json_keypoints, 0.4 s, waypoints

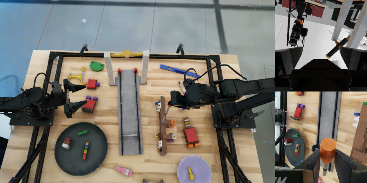R -3 -160 222, 11 69 -71, 12 -72 -68, 17. L 43 223 197, 25 -97 1, 94 24 -25, 80. Camera -307 -1 1037, 40 -1 -92, 1 -100 2
{"right": {"points": [-16.0, -242.9, 307.4, -5.3, -146.3, 234.7, -0.8, -173.2, 209.2]}, "left": {"points": [13.4, 339.6, 195.4, 90.2, 235.2, 184.5, -3.9, 211.5, 209.6]}}

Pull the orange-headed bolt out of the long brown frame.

{"right": {"points": [22.0, -237.4, 288.0, 41.5, -154.7, 202.6, 34.7, -168.6, 189.9]}, "left": {"points": [13.4, 339.6, 195.3, 90.3, 235.4, 184.4, -3.7, 211.5, 209.4]}}
